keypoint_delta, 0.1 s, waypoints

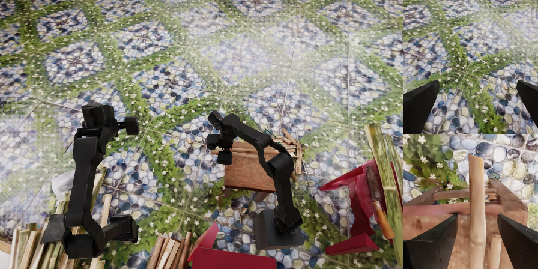R 88 957 469, 1 100 0, 12 0 99, 43. L -331 700 472, -3 63 78, 100 -2 5, 86. Camera 1241, -2 86 51, 100 2 0

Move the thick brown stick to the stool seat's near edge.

R501516501500500507497500492 L500500500500499500500500500
